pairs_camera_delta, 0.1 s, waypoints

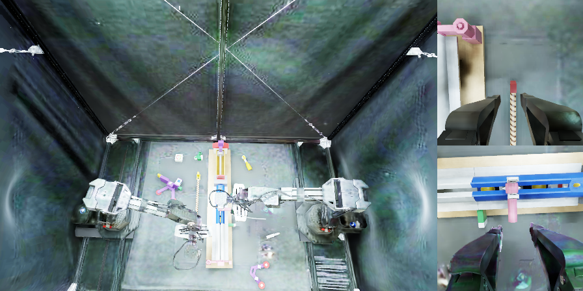R 63 269 1071, -31 42 85, 0 -89 45, 30. L -102 409 1076, -2 66 75, -100 -2 -1, 26. Camera 1216, 2 -45 -89

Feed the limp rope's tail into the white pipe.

R: position x=+0 y=+1 z=+1 rotation rx=+0.0 ry=-0.4 rz=+0.2 grip=+1 | L: position x=-5 y=+17 z=+20 rotation rx=+0.2 ry=-0.5 rz=+0.4 grip=-1
